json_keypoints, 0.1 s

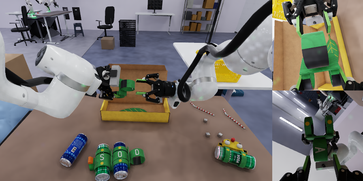R 465 1 245, -14 98 15, -77 -2 -64, 55. L 485 96 222, 54 -54 -65, -77 0 -64, 74. Camera -113 2 595, 84 1 -54, 2 -100 1
{"right": {"points": [481.8, -116.7, 227.5, 493.4, 1.5, 268.7, 435.8, 0.1, 221.2]}, "left": {"points": [420.7, 160.3, 300.6, 448.8, 96.2, 192.3, 521.6, 95.9, 252.6]}}

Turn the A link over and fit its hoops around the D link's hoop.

{"right": {"points": [480.4, -94.0, 231.2, 492.7, 24.1, 272.3, 435.1, 23.1, 225.4]}, "left": {"points": [420.6, 160.3, 300.9, 464.0, 96.1, 205.4, 506.0, 95.9, 240.1]}}
